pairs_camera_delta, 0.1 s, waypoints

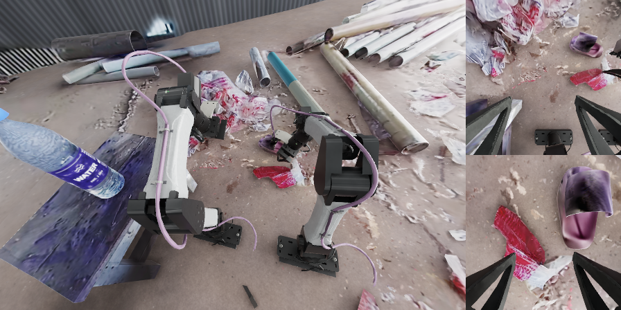R 239 -8 725, -19 42 89, 61 -66 45, 81. L -80 -82 579, 21 17 96, 97 13 -23, 90. Camera 707, -12 -59 -80

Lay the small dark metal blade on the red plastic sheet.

R: position x=-48 y=+100 z=-84 rotation rx=-3.5 ry=+7.4 rz=+1.5 grip=-8 | L: position x=+0 y=+0 z=+0
